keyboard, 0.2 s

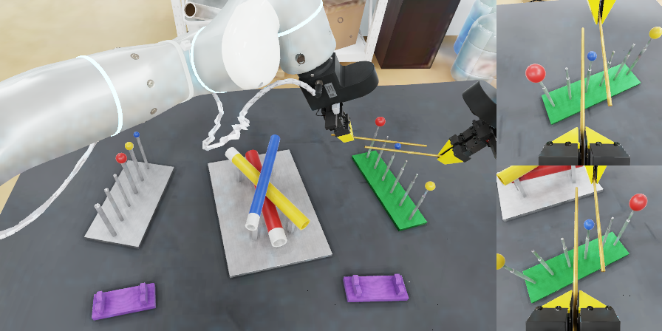R 363 480 436, -48 88 7, 19 2 98, 3. L 188 480 496, 48 87 -10, -18 -1 -98, 4. Camera 592, -1 75 66, 100 1 0

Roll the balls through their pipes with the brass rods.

R> r20 w1 x3 L> r20 s1 x4
